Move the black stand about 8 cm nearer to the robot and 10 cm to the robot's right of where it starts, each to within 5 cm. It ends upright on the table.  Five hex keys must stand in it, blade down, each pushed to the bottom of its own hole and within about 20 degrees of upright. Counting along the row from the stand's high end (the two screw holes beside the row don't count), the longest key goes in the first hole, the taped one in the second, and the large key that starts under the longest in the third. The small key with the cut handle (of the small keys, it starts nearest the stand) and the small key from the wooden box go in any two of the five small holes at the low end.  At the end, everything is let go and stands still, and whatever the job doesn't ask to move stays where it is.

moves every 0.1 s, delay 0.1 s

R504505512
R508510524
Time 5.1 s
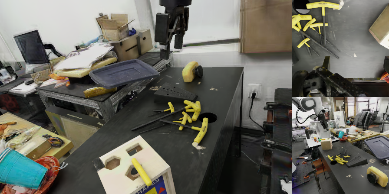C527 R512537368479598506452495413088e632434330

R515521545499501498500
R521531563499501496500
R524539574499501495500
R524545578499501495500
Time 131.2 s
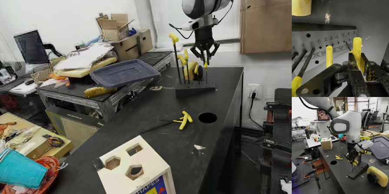C527 R558583460503600498592497462013e596447376

hold
hold
hold
hold
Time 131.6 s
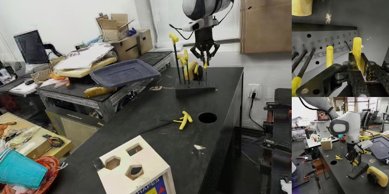C527 R558584460502600499593497462013e596447376

hold
hold
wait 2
R500500500
R499502500
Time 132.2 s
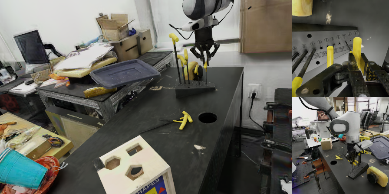C527 R557584460502600499592497462013e596447376

R499503499
R498504499
R499506500
R499507501
R500506501
R500506502
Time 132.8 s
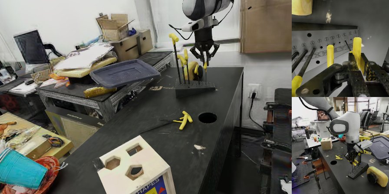C527 R557584460502600499592497461013e596447375

R499506502
R499505502
R499505502
R499505502
R499505502
R499505502
R499504502
R499504502
R499504502
R499504502
R499504502
R499502502
R499499502
R499497502
R499494502
R500494502
R501494503
R502495503
R503495503
R503495503
R503495503
R502495502
R501494502
R501494502
R501494502
R501494502
R501495501
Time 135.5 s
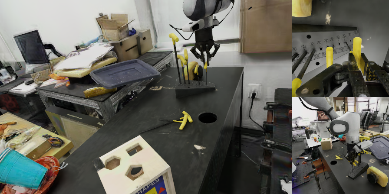C527 R558584461502600500592498461013e596447376

R501496500
R502497498
R502497497
R502498497
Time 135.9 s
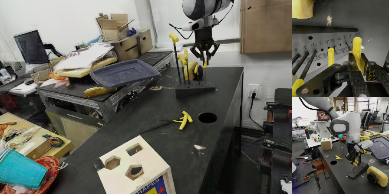C527 R558584461502600500592498461013e596447376

R502497497
R501497498
R501497499
R501498499
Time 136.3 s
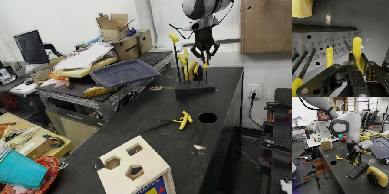C527 R558584461503600499592497462013e596447376

R501498499
hold
hold
hold
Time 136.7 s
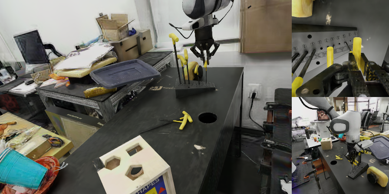C527 R558583461502600499592497462013e596447375

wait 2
R500502499
R499502499
R498503499
R498503499
R497505499
R497506500
R497507500
R497508500
R497509500
R497510501
R497510501
R496510501
R496509502
R496508502
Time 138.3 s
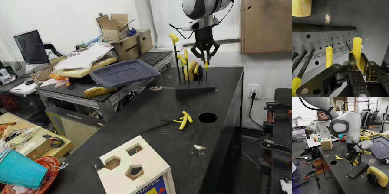C527 R558584461503600499592497462013e596447376

R496507502
R496507502
R495507503
R495505503
R495504504
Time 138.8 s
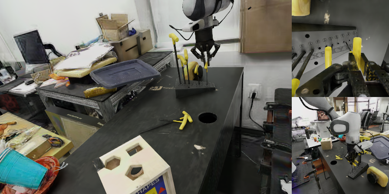C527 R558585460503600498592496462013e595447376

R496504504
R496504503
R497504502
R499504501
